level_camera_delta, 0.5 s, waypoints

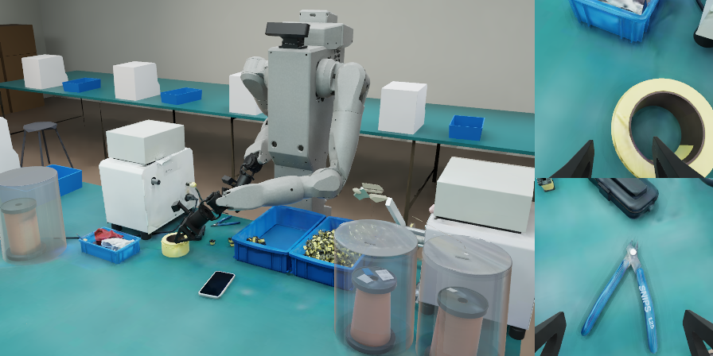R -157 853 1980, -46 77 -45, -69 0 72, 89. L -326 844 1673, -72 69 7, 9 -1 100, 46. Camera 923, 0 34 94, 100 0 0

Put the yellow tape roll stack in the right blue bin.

R500500500500500500501 L474516504500500500502
